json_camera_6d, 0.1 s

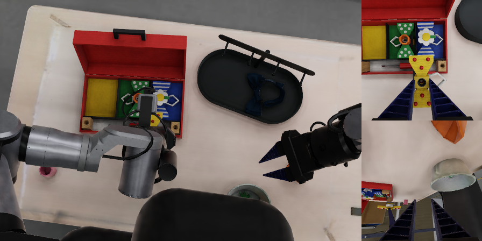R 207 116 1104, -61 31 73, 29 94 -16, 31. L -72 27 1129, 2 -23 97, 100 5 -1, 28. Camera 1222, 0 -18 -98
{"right": {"position": [0.207, 0.116, 1.104], "rotation": [0.741, -0.116, 0.662, 0.291, 0.943, -0.160], "gripper": 0.031}, "left": {"position": [-0.072, 0.027, 1.129], "rotation": [0.045, -0.972, -0.231, 0.999, 0.048, -0.005], "gripper": 0.028}}

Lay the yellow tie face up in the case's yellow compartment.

{"right": {"position": [0.207, 0.115, 1.104], "rotation": [0.741, -0.116, 0.661, 0.290, 0.944, -0.160], "gripper": 0.030}, "left": {"position": [-0.099, 0.005, 1.130], "rotation": [0.044, -0.971, -0.236, 0.999, 0.047, -0.007], "gripper": 0.000}}
